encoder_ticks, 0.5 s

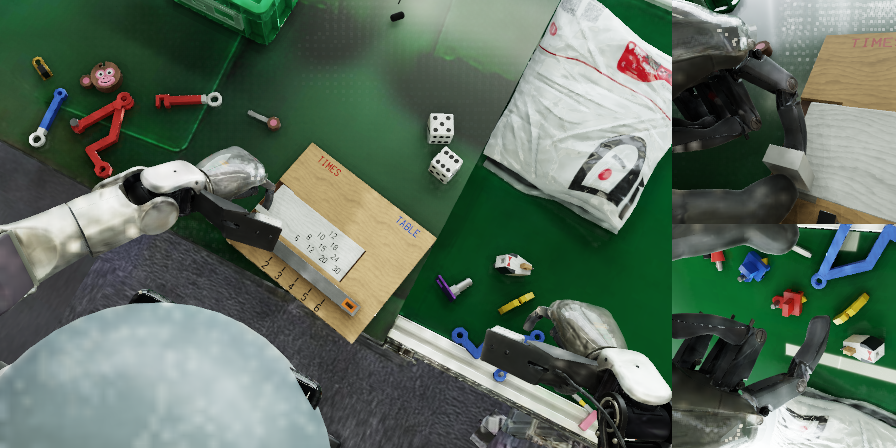R joints -27 -40 23 -98 34 54 -3, 365 -287 144, -26 17 -95, 90 40 -17, 43, tips 95 93 104, 39 151 136, 15 103 70, -4 109 76, -20 104 68. L joints -24 23 -41 -76 -36 -16 6, 383 174 32, -9 -35 -93, -98 21 2, 9, tips 90 -113 94, 40 -130 128, 15 -102 70, -3 -112 70, -17 -107 70. Camera 141 -94 1157, 24 13 -96, 47 -88 0
1740,1588,2312,935,2434,2667,2011,43,95,93,104,39,151,136,15,103,70,-4,109,76,-20,104,68,1777,2312,1577,1189,1644,1864,2122,9,90,-113,94,40,-130,128,15,-102,70,-3,-112,70,-17,-107,70

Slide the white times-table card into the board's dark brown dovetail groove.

1740,1588,2312,935,2434,2667,2011,41,95,93,104,39,152,136,15,103,70,-4,109,76,-20,104,68,1778,2309,1575,1185,1642,1863,2130,0,90,-113,94,40,-129,128,15,-102,70,-3,-112,70,-17,-107,70
